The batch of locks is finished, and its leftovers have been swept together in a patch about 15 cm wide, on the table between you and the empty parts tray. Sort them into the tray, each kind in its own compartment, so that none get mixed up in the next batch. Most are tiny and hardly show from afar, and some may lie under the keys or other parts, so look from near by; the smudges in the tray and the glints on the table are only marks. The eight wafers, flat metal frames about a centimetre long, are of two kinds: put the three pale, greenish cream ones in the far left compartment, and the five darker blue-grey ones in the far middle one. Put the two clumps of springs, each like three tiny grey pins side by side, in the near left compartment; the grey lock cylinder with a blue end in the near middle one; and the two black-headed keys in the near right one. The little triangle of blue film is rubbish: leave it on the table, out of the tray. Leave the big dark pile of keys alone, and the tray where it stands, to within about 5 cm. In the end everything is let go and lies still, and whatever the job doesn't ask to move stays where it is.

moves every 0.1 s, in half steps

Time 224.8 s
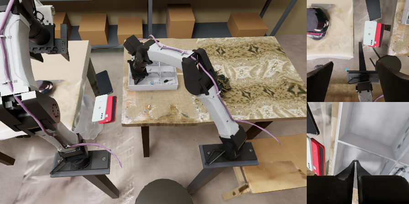C556 R480691403469592525592523532004 L417621373495588546600501509087

R497484512509502500514
R498480514510502502506
R499476516510502502500
R499474516507502501500
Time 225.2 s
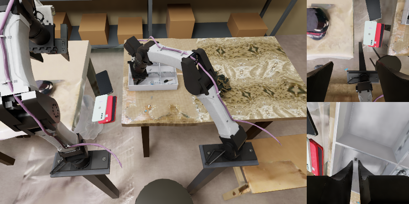C556 R480692403469592525592523532009 L417621373495588546600501509087

R499472516507502501500
R499472516510502502500
R496472515508502503500
R497472512507502501500
R495472513508502503500
R495476513508502503500
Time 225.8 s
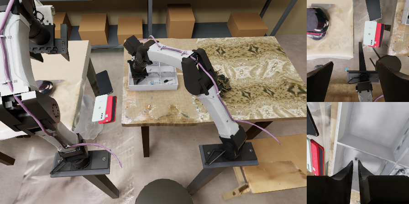C556 R480691404469592526592522532009 L417621373495588546600501509087

R498482510505502502500
R497482508
R496482506
R496486502
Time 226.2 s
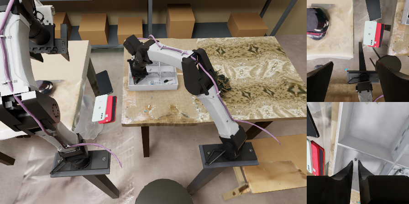C556 R480690405469591527592521532009 L417621373495588546600501509087

R496488502
R496488502
R498488501
R498490501
R500492500
R500492500
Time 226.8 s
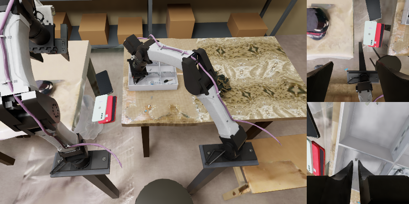C556 R480690405469591528592522532009 L417621373495588546600501509087

R500492500
R499494498
hold
hold
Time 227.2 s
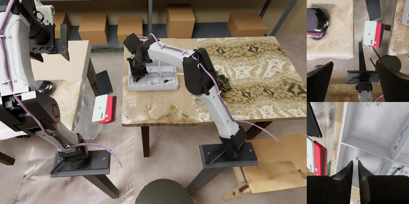C556 R480688405468590528592522532009 L417621373495588546600501509087

R502504499
R502504499
R502504499
R501504497
R501504497
R501504497
R502504499
R498458501504500505500
R497412503509500509500
R503384492500512504500
R505372482491524500500
R513410466488532499508
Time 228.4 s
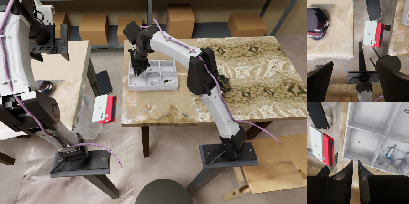C556 R482670402470591527594523526010 L417621373495588546600501509087

R517466450486534498508
R526516437480530490505
R536528426476532487500
R540522424479534488500
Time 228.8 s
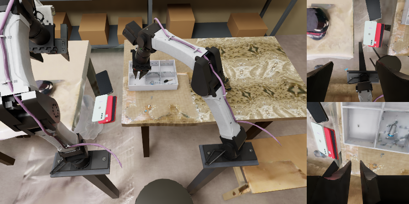C556 R486668392477595523597521509016 L417621373495588546600501509087

R538514430482532489500
R538510430482532489500
R541516426479532488500
R540522429479530488500
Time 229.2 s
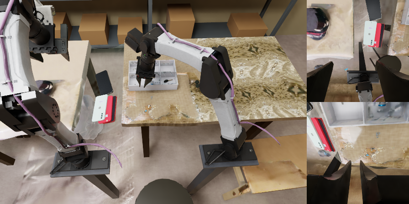C556 R492669381485597517598517493016 L417621373495588546600501509087

R534542436479532488500
R532560441476532487500
R526564451479530488500
R515566465482524489500
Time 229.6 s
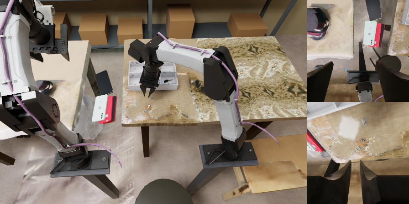C556 R497676373493599509597509477016 L417621373495588546600501509087

R509558476485516491500
R505556482487512491500
R508558483486508489500
R508560483486506489500
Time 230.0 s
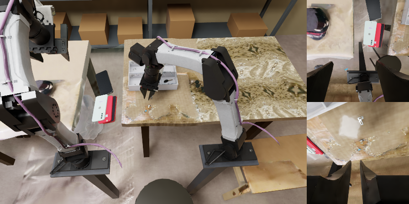C556 R497678371493600507595508471016 L417621373495588546600501509087

R510566482485504487500
R511570482485504487500
R512570483485504487500
R514566483484502485500
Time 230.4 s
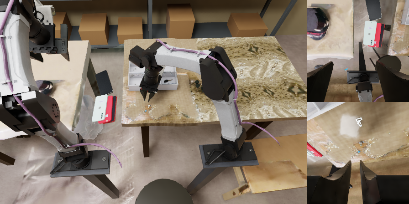C556 R497681371494600506595507468016 L417621373495588546600501509087

R512566483484502485500
R512562483485502487500
R513554485488502488500
R511548486489500490500
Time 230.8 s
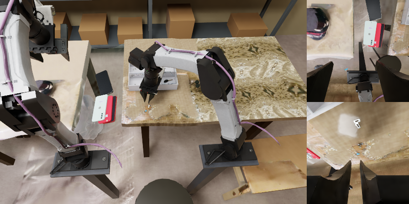C556 R497683371496600504594505467016 L417621373495588546600501509087

R511546486489500490500
R511546486489500490500
R511546486489500490500
R510540489491500491500
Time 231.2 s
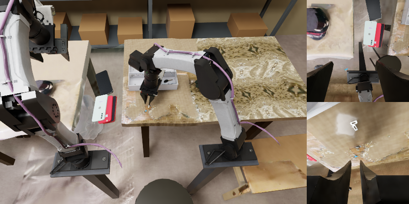C556 R498687369499600501594501467016 L417621373495588546600501509087

R506524493495500494500
R501508497
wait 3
R500508500
R501514502
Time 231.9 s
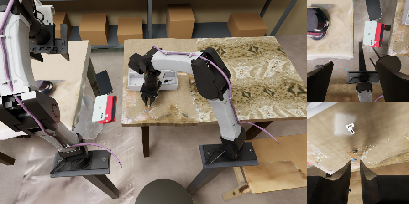C556 R498689369500600499594500467016 L417621373495588546600501509087

R503520501
R504518500
R504518500
R504518500
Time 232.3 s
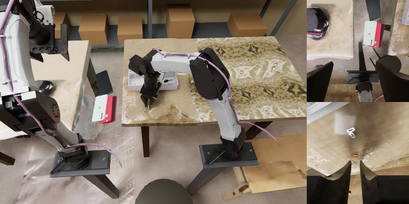C556 R498692369500600499594500467016 L417621373495588546600501509087

R504520500
R506518499
R504512500
R504506500
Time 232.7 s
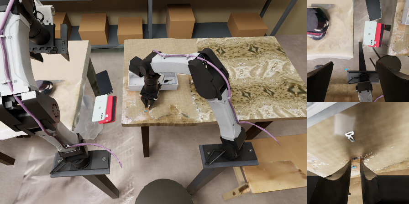C556 R498694369500600499594499467016 L417621373495588546600501509087

R503504501
R503504501
R503504501
R503504501
R503504501
R503504501
R502504499
R502504499
R502504499
R502504499
R502504499
R502504499500500500494
R502502499500500500494
R502502499499500498492
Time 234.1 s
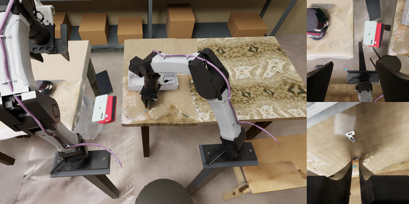C556 R498694369500600499594500467010 L417621373495588546600501509087

R502502499499500498493
R501502502500500500494
R501502502500500500495
hold
R489462509509500509500
R479420516515500519504
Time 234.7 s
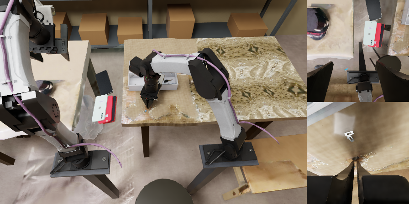C556 R498694369500600499595500467004 L417621373495588546600501509087

R480380518527496525500
R482340517536490530500
R486360517532492527500
R483394541532488523500
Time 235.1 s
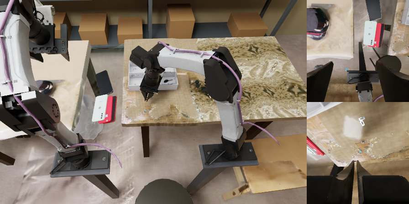C556 R496679371489599511594514470004 L417621373495588546600501509087

R483430563530488517500
R481442577529486515500
R478440596531488519500
R477446608533488518500
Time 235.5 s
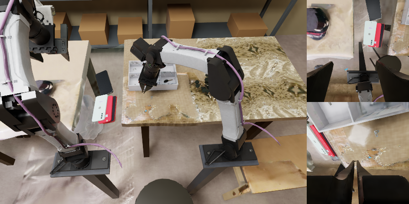C556 R493675379481596520594524477004 L417621373495588546600501509087

R480458604532488516500
R479462602531486514500
R479460602531486514500
R477456603531486514500
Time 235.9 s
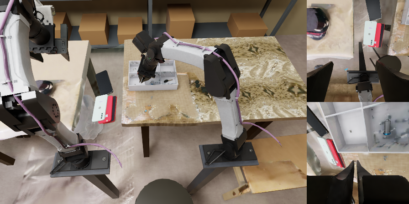C556 R489675396471590533593534487004 L417621373495588546600501509087

R479454602531486514500
R478454600530486517500
R477452599530486517500
R476454597521488512500
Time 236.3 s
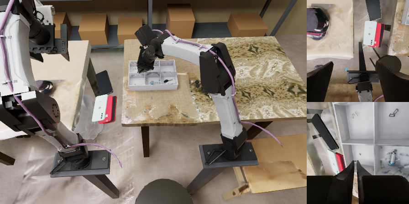C556 R486674409465584542591541495004 L417621373495588546600501509087

R474454598514492507500
R474454598510494507500
R483456567508494507500
R488480554508494507500
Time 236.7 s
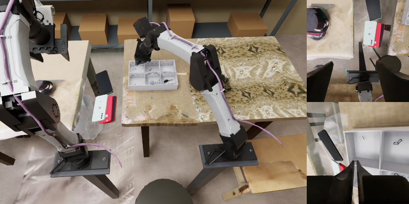C556 R482675423463582543591542498004 L417621373495588546600501509087

R490500544508496507500
R488514545507496506500
R494506536505498506500
R491496524508496507500
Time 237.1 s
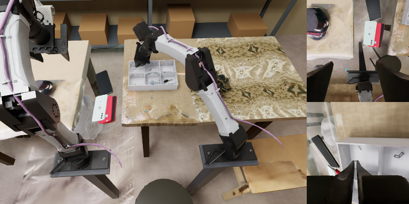C556 R481683428463583543591541499004 L417621373495588546600501509087

R490482516509496509500
R494488505507496506500
R497494497503496503500
R495488498503496503500
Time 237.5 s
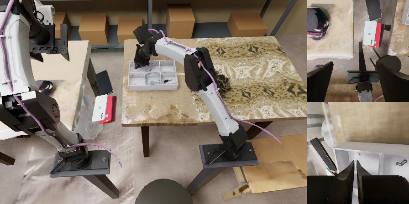C556 R480687429462582543591542499004 L417621373495588546600501509087

R491480500504496505500
R489480501504494505500
R490484498504494505500
R490488498504494505500
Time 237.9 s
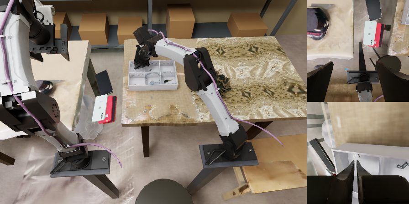C556 R480689429461581544590543500004 L417621373495588546600501509087

R492486497503496503500
R493476499503496503514
R492470502504496505506
R492470502504496505500
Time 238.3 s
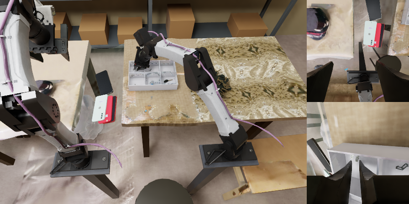C556 R480690429462581544590543500012 L417621373495588546600501509087

R492472502504496505500
R492470502504496505500
R492472502504496505500
R492472502504498505500
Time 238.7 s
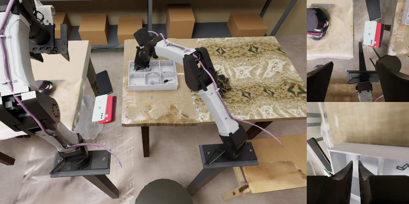C556 R480690428461581543590543501010 L417621373495588546600501509087

R495472503
R495474503
R495474503
R496476502
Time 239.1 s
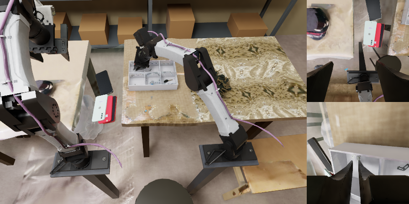C556 R479690428460581543590543501010 L417621373495588546600501509087

R496476502
R499478503
R499486503
hold
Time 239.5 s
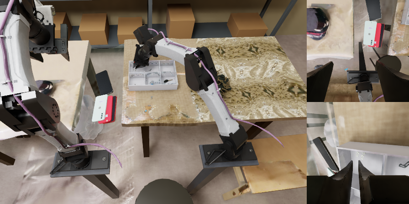C556 R479687429459580545589545502010 L417621373495588546600501509087

R502504499
R502506499
R502506499
R502506499
R502506499
R502506499
R502506499
R502506499
R502506499
R501454502503500503500
R497404503510500507500
R507378486505496497500
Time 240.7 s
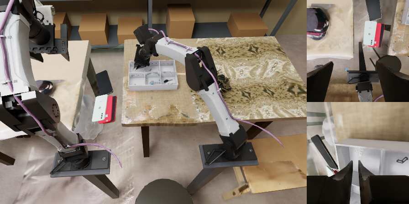C556 R480684427461582542590543501010 L417621373495588546600501509087

R509356476505492491500
R515384460504490489507
R519428450506490489507
R530476440499490483505
